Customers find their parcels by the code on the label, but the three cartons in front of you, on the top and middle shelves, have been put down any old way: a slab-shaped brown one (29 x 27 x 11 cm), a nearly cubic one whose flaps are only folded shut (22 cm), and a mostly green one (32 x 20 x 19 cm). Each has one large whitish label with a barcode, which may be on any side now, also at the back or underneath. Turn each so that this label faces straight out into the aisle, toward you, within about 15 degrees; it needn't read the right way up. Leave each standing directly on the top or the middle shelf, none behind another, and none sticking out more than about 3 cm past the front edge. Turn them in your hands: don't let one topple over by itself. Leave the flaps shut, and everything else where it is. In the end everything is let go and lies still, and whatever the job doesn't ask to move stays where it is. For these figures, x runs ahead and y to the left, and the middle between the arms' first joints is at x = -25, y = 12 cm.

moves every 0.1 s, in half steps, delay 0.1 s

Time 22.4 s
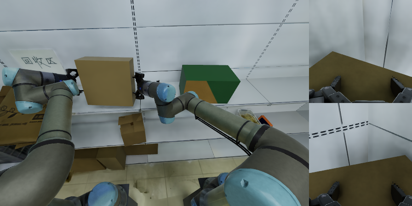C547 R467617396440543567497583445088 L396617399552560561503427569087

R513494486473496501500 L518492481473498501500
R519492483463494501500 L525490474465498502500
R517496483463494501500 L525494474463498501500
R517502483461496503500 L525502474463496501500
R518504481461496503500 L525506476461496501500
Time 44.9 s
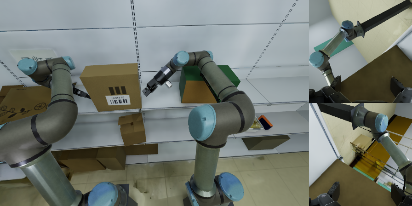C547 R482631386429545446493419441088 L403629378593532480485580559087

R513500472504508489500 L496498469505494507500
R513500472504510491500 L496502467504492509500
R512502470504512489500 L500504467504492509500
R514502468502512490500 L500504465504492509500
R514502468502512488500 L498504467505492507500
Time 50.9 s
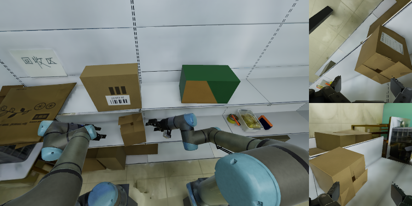C547 R490687364423559524438421497088 L414688353561572534435521573087

R500530512498508502500 L502528509503502505500
R497532514498508502500 L502530509504502503500
R497530514498508502500 L500530510504502503500
R497532514498508502500 L500532508504502503500
R500530512498508502500 L502530511
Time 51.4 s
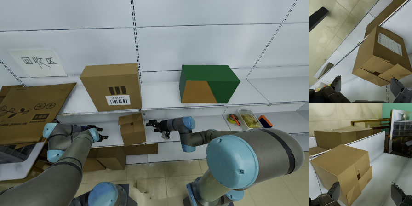C547 R489694367424558528440420502088 L414694355560572536435516575087

R500532512498510502500 L502530509502502502500
R498526510498508500500 L500524508502502502500
R498526512498508502500 L500526508504504503500
R499526514498506502500 L500526510
R499530518496508501500 L502532511504504503500
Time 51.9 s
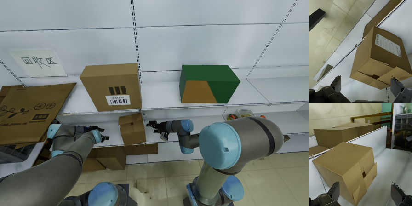C547 R489700370425558532441420507088 L415700358559572536437513576087

R499530516496508501500 L502530511
R499528518498510502500 L502530511502504502500
R499528516498510502500 L500530510
R499528516498510502500 L500530510502504502500
R499528516496508501500 L500530512504502503500
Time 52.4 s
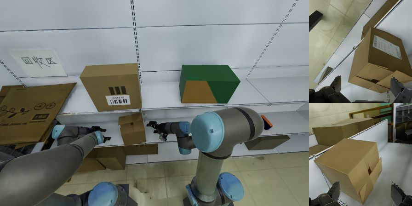C547 R489707374427558535443419514088 L415706360559573536439512578087

R499530518495508503500 L500530510504504503500
R499528518495508503500 L500530510
R499528518497510504500 L500530512500506502500
R499528518498510502500 L501530514
R499528518496510501500 L499530514502506502500
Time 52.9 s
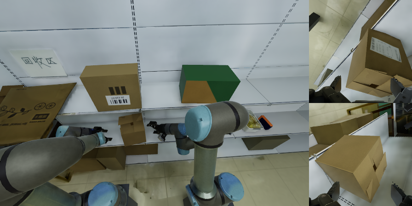C547 R489713378428558539446419521088 L415713363559573535441509580087

R499528518496508501500 L500530512
R499528518495508503500 L500532512502504502500
R499528518497508504500 L501530514502504502500
R498528520495510503500 L499530514502506502500
R498528520496510501500 L499530514502506502500
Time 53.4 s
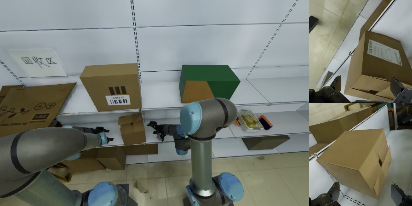C547 R489719382430558542449418527088 L415720366559573534444507582087

R498528520495510503500 L499530514500506502500
R499528518497510504500 L499530514500506502500
R499528518495510503500 L499530514
R498528520495510503500 L499532514500506500500
R498528520495510503500 L499532514500506500500
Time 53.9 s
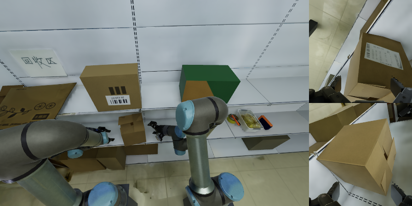C547 R489726386432558545453418534088 L415726369560574532447507585087

R499526518497508504500 L497528514500506502500
R499526518495508503500 L500528512500506502500
R499526518495510503500 L497528514500506502500
R498528520495512503500 L499530516498508500500
R496528520495510503500 L499530516498508500500
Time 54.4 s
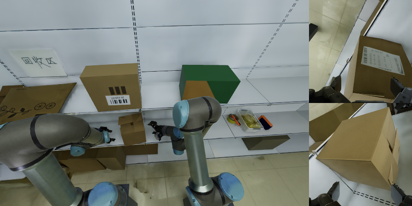C547 R489732390434557548459418541088 L415733372561574528452506587087

R496528520495510503500 L499530514498508500500
R496526520495510503500 L499532514498506502500
R497528518497510504500 L499530514498506502500
R497522516497508504500 L500526512498506502500
R497524516497508504500 L498524512498506500500
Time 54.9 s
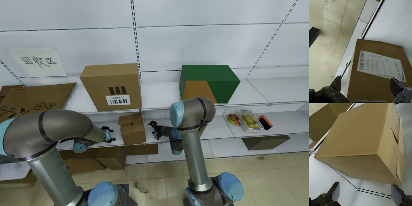C547 R488738394436557551464419546088 L415739376562575524457507590087

R497524518497510504500 L498526512496508499500
R496528520497510506500 L497530516496508499500
R495528517497510506500 L497530514496510499500
R495526517495510505500 L497530514498508500500
R495526517497510504500 L497526514498508500500
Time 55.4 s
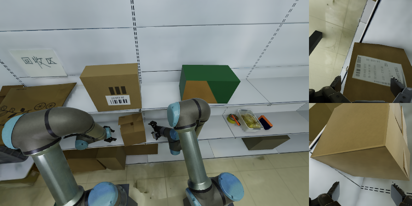C547 R488743398438556555471419551088 L414745379564575518463509592087

R495524515497508504500 L498524512498506502500
R495522513497508504500 L498522512496506501500
R498516510497506504500 L499518508496506501500
R496514509 L499516508
R496514509500504502500 L499514506498504500500
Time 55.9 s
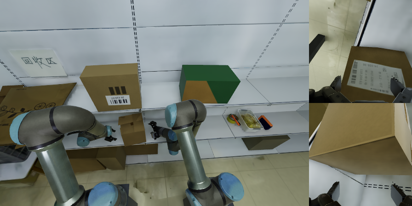C547 R487748401440556557476419554088 L414749381564576514467511594087

R496514511 L499514508498504500500
R497514507500506502500 L499512508498506500500
R497512507 L497512506
R495512505500504502500 L497512504498504500500
R497510507500504502500 L497510504
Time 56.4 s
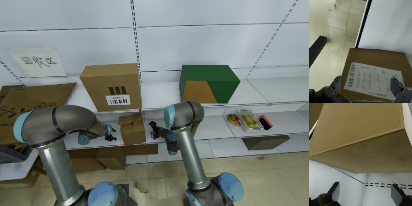C547 R486750403441555558479419555088 L414752383565575511470512595087

R497510506 L497508506496504499500
R497508506500504502500 L499508504
R497508504 L499508504
R497506504 L500508502
R497506504500502502500 L497508504500502500500
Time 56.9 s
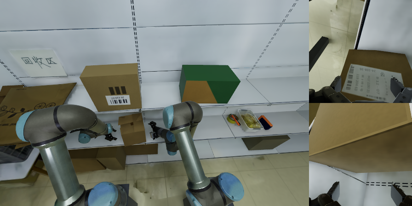C547 R486752404441555560482419556088 L414753384565575509472514595087

R497506504 L498506502
R497506504 L500506502498504500500
R498504502 L500506502
R498504502 L500506502
R498506502500502500500 L498506500
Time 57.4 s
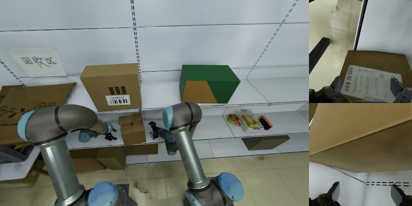C547 R485753404441555560483419557088 L414754385566575507474514595087

R497506504 L498506502
R497506504500502502500 L497506504498502500500
R497506504 L497506504
R497506504500502502500 L498506502
R499504504 L500506500
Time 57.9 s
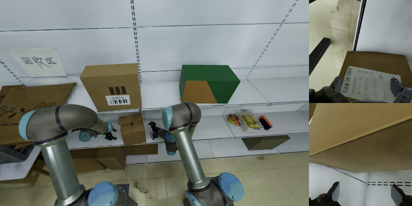C547 R485754405442554560484419557088 L413755385566575506474515595087

L500504502
hold
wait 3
R490502498 L508502501500502502500
R482502499 L515502505
R478502498 L521502508
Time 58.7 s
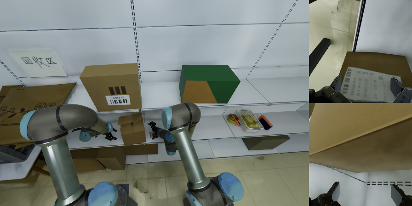C547 R484755405442554561485419557088 L415756386565576505475515596087

R482504499 L517502507502500502500
R482504497 L517502505
R484504497 L516504503
R486502497 L513502505
R488502498 L513502505500500502500
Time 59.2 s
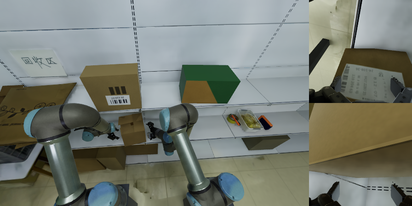C547 R480755405442554561485419557088 L418756387564576506475514596087

R488502498 L511500504
R488502498 L512502502
R490504500 L507500503
R492504500 L508500501
R494502499 L508500501502500502500
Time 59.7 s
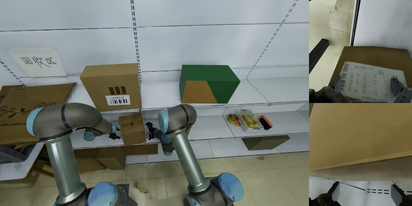C547 R477755405442554561485419557088 L420756388564577506475514596087

R494502499 L508500501
R494502499 L506500501
R494500501 L504500503
R496502499 L504500503
R496502499 L506500501
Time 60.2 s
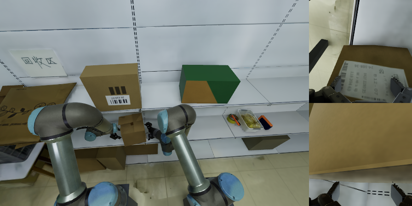C547 R476756405442554561485419557088 L422757389563577506475513596087

R494500499 L506500501
R494500497 L506500501
R494500497 L506500501
R496500499 L506500501
R494500499 L506500499
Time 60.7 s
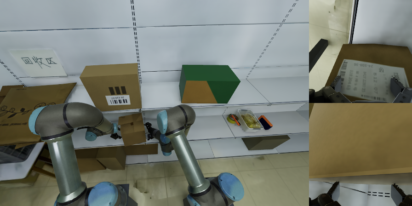C547 R475756404442554561485419557088 L423756389563578506475513596087

R494500499 L506500499
R492500499 L506500499
R494500497 L506500501
R494500497 L506500499
R495500495 L506500499
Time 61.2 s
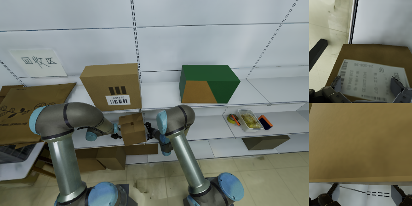C547 R475756405443554562485419557088 L423757389563578506474513596087

R495500495 L504500499
R495500495 L504500499
R495500495 L504500499
R495500495 L504500499
R495500495 L504500499
R495496495 L504496499
R495492495 L504492499
R495482495 L504482499
R494474497 L506474499
R494480497 L506478499
R494490497 L506488501
R497498495 L506496501
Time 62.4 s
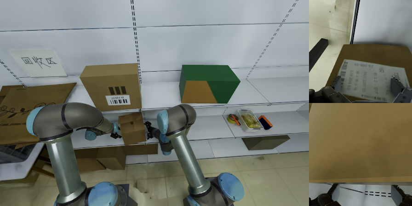C547 R475753405443554561485419557088 L423754389563578506474513596087

R497498495 L506496501
R494498497 L504496501
R494496497 L504496501
R494496497 L504496501
R494498497 L504496501
R494496497 L504496501
R494496497 L504496501
R494498497 L504496501
R494498497 L504496501
R502494498500494500500 L515492497500496498500
R510490502500490500500 L524486492500492500500
R517488505500488500500 L535486488500488500500
R517490505500488500500 L535488488502488500500
R512492502500490500500 L526492493502492498500
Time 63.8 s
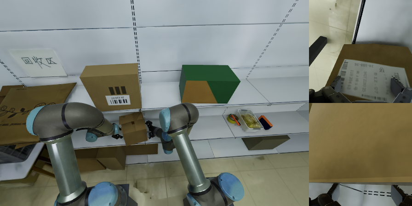C547 R478751406440554558482419556088 L427752387562578510468513594087

R512494502500490500500 L526492493500492498500
R514494503500490500500 L528492493500492500500
R514496503500490500500 L528494493500492500500
R512494502500490502500 L525494495502494500500
R513496505500490502500 L528494493500492498500
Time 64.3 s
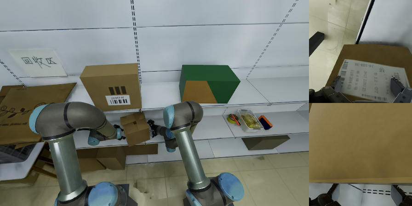C547 R481751407436554554478419555088 L432752385560578514462513592087

R511496504500492500500 L528494491500494500500
R512496502500490500500 L528496493500492500500
R514496503500490500500 L527496495502492500500
R512496502500490500500 L527496495500492498500
R512496502500490500500 L526496493500494500500
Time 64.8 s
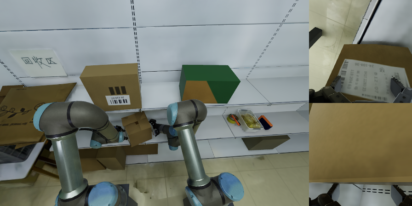C547 R485750408433554550474419553088 L438751383559579518456513589087

R514496503500490500500 L528496493500492500500
R512496502498492502500 L528496493502494500500
R512498502500492500500 L527496495500492500500
R514498503500490500500 L530498493500492500500
R512498502500490500500 L528498493500492500500
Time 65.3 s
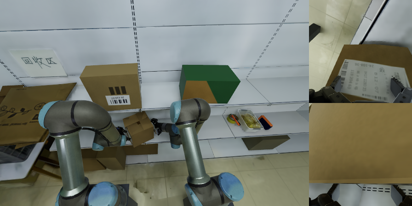C547 R489750410430555546470419551088 L443751382557579521450513586087

R512496502500490502500 L528498493502494498500
R514496503500490500500 L530498493500494500500
R514496503500492500500 L529498495500494500500
R512498502500492500500 L527498495500492500500
R512498502500492502500 L527496495502492500500
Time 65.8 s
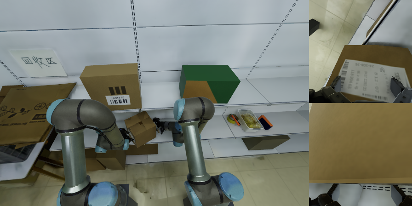C547 R493750411428555542468419550088 L448751380556580524445513583087

R512498502500490500500 L528498493500492500500
R514496503500492500500 L530498493500494500500
R514496503500490500500 L530498493500492498500
R514498503500492502500 L530498493500494500500
R512498500500490500500 L528496493500492500500
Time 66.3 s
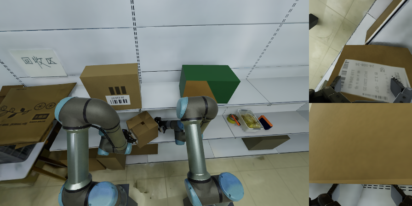C547 R496751412425555537464420547088 L454751378554580528440513579087

R514498503500490500500 L532498494500492500500
R514498503500490500500 L530496493502492500500
R514496503500492502500 L529498495502492500500
R514496503500492500500 L530496493500492500500
R514496503500490500500 L532498494500492500500
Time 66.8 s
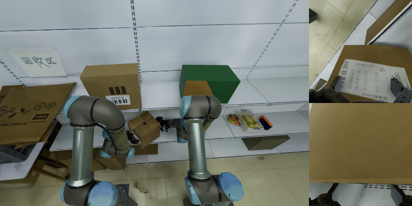C547 R500751413423555532461420545088 L460751377551580531434513574087

R514498503500490500500 L532498494500492500500
R514498503502490502500 L532498494500492500500
R514496503502490500500 L534498492500492500500
R514496503500490500500 L532496492500492500500
R514496503500490500500 L532496494502492500500
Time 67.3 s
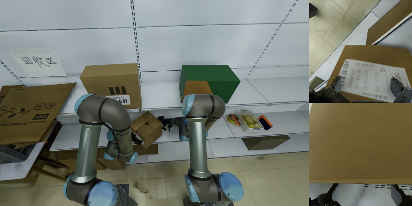C547 R504751414421555527457420541088 L467752375548581534429513569087

R512498500500492502500 L529496495500492500500
R510498500500492500500 L525498497500492500500
R508498501500494500500 L523498496500494500500
R506496501500494500500 L523498496502494498500
R506498501500494502500 L521498496502496498500
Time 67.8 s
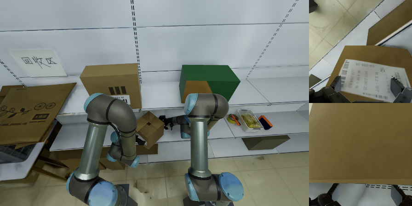C547 R507751415420556523455420539088 L472752373545581536425513565087

R506498499500494500500 L519498497500494498500
R506498501500494500500 L518496499
R504496501 L516496499500496500500
R504498501500496502500 L514496499
L510496500
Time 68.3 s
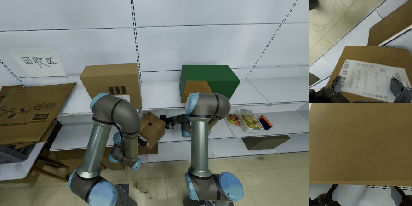C547 R508751415419556520454420538088 L475752373544582537423513562087

R500500498 L510500500502498500500
R500504498500498500500 L508504500
R500506498 L508504500
R500508498 L506504501
R500508498 L506502501500498498500
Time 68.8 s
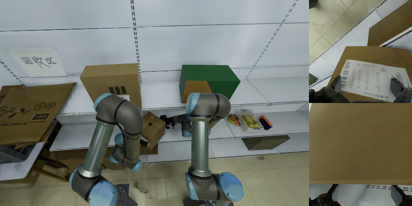C547 R509752415419555519453419536088 L477753372543582538422513561087

R500506498500498500500 L506504501
R500504498 L506502501
R500504498 L506502501
R500504498 L506502501
R500506498 L506502501
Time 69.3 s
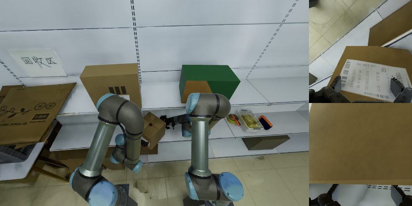C547 R509753415419556519453419536088 L477754372543582538421513560087

R500506498500498502500 L504502503502498500500
R500504500 L504500503
R498504498 L504502503
R498506498 L502502500
R498506498 L502504500
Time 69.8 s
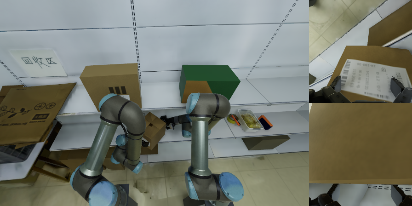C547 R509754415419555518453419535088 L478755372543582539421513560087

R498506498 L502502502
R498504498 L502502502
hold
hold
hold
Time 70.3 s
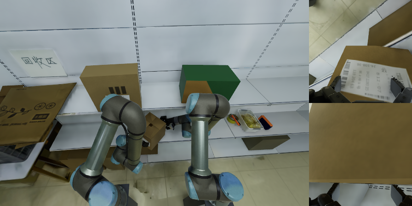C547 R509755416419555518453419535088 L478756372543581539421513560087

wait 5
R505500505 L495498493
R512500514 L489498484
R522496512496504497500 L483492483494500497500
R525492507497508493500 L482488488491500494500
R529486497496512491500 L483480495488498490500
R529484497497512493500 L485478493490496488500
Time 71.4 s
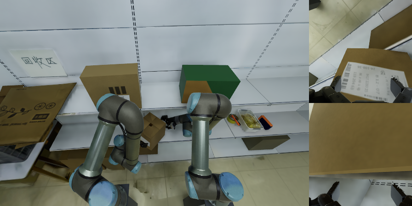C547 R513754417421558520452421539088 L475754369545582536421518559087

R531482496495514495500 L483476495490494488500
R531482496495514495500 L483478493490496490500
R531482496495514493500 L481478492488496490500
R523488498499510496500 L489484496493498493500
R536476491494520497500 L478468496490490488500
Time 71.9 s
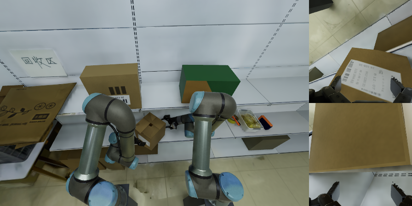C547 R519751416426562525453425546088 L471749368551580531421529554087

R550462481492532499500 L469454492485484481500
R559450468488542500500 L456440494480476476500
R551450467487542504500 L460444498482474476500
R538452462484540507500 L463450511485472481500
R530454461484540509500 L464452518485470481500
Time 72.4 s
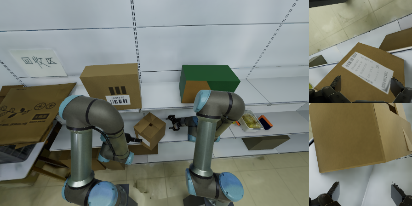C547 R530742409434564539469429564088 L464738367558576530420547537087

R519458455484540509500 L466458528487468481500
R513462454482540509500 L467460534487466481500
R506470458482532507500 L475474536490470486500
R500478467485524505500 L480480533492476488500
R497484473487518504500 L485486528494480491500
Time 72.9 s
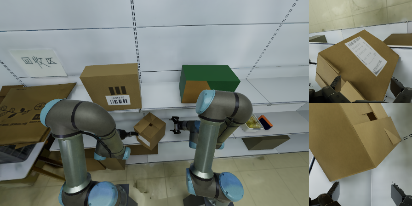C547 R532735400442566547492438578088 L458731374559571538420559513087

R497486475489518504500 L485486526494482491500
R495488475489518502500 L487490526494482491500
R495492475489518502500 L486492530494482489500
R493492474487516502500 L486492530494482489500
R492492476487516504500 L486492530494482489500
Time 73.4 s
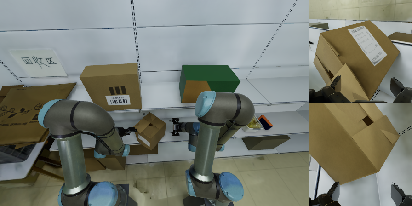C547 R531733394448570549505445583088 L455729381559568543425566499087

R495494483491512502500 L490494519495488493500
R493498482491512502500 L492498521496490491500
R491500482491512502500 L493498525496488491500
R488500475487516502500 L490498533494484489500
R488502475487516502500 L490498533494484489500
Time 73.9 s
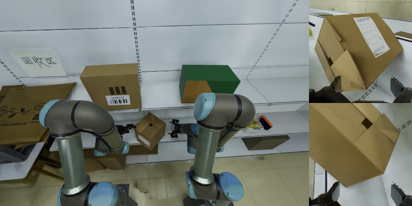C547 R529732390451573548515452587088 L453728387559566546430571488087

R493500482492512500500 L492500523496488491500
R491504482491512502500 L494502523496488491500
R489506482489514502500 L494504523494488491500
R486508477487516502500 L492506533492486490500
R486508477487516502500 L494506533492486488500
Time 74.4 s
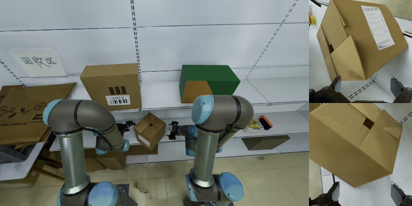C547 R527734385456576547525460588088 L451728393559564549438575478087

R489506482492512500500 L495506526492490490500
R487510481491512502500 L496508524492490490500
R487514483491512502500 L497512524491492492500
R484520479489514504500 L499516528490490490500
R485520481491516504500 L498516530490490490500
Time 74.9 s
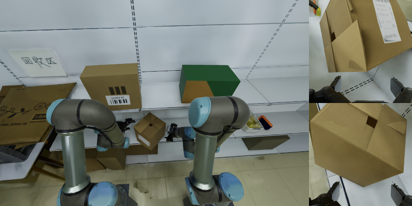C547 R524736381459579546535467588088 L451731399560563550445578469087

R485518481491514504500 L497516528488490490500
R485520483491514504500 L499520524487492493500
R485520483493512507500 L502522521487494495500
R485522485493512507500 L506524520487496495500
R485522483495512507500 L506526520487496495500
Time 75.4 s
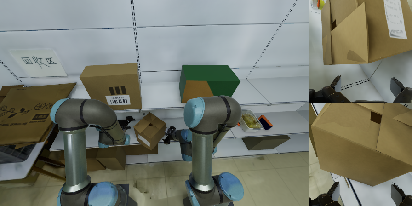C547 R521741377460580545545474585088 L451735405561564547452577458087

R483522483493510507500 L506526520487496495500
R487520485495510507500 L507524518487496495500
R488518488495508507500 L507524516486500497500
R488516490494508509500 L510524514486502499500
R488516490494508509500 L510524512487502502500
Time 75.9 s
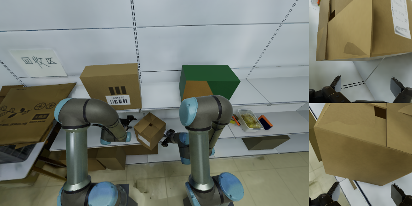C547 R518745374459580544552480583088 L453741409562567541454573449087

R488514490496506509500 L508522510490500500500
R489514492497506507500 L506520509490500500500
R491512492497504506500 L506518509490500500500
R491510492497504506500 L507516507490502500500
R491508492499504506500 L505516505492502500500
